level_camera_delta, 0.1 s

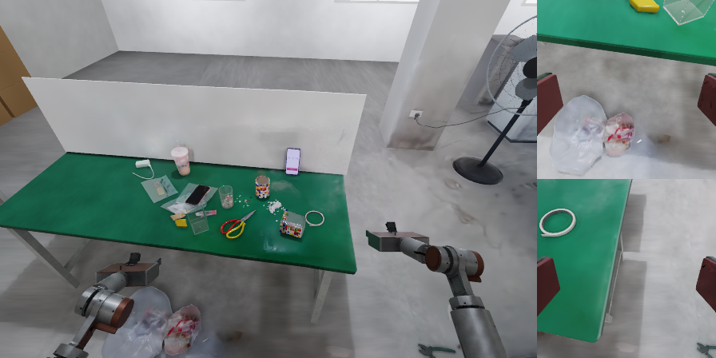R 406 761 567, -3 66 75, 100 2 2, 84. L -434 817 485, -2 67 74, 100 0 3, 84. Base. Camera 950, 0 66 75, 100 0 0

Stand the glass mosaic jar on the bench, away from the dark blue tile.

R500500500 L500500500500500500500 B510501501
